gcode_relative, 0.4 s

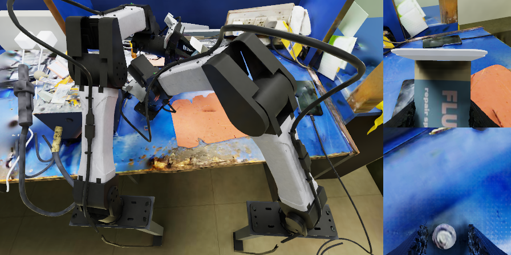R 324 195 14, 23 45 -86, 89 -45 1, 37. L 442 26 153, -13 -97 -22, -98 15 -9, 37. Camera -75 1 562, 53 5 -85, 5 -100 -3

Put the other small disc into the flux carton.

T1 G91 G1 X1.3 Y0.6 Z0.8 A0.3 B-0.3 C-0.1 S11.6
T2 G91 G1 X0.0 Y0.0 Z0.0 A0.0 B0.0 C0.0 S34.4
